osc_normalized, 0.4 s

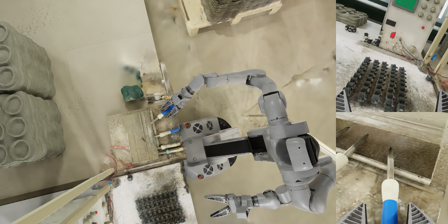R 481 -346 25, 73 37 -58, 44 -90 -1, 55. L 364 253 184, 95 -1 -33, 10 -94 32, 119. Camera 523 -195 1444, -4 -11 -99, -97 23 2

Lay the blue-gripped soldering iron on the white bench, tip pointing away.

[0.006, 0.002, -0.006, -0.006, 0.008, 0.007, 1.00, 0.000, 0.000, 0.000, 0.000, 0.000, 0.000, -0.98]
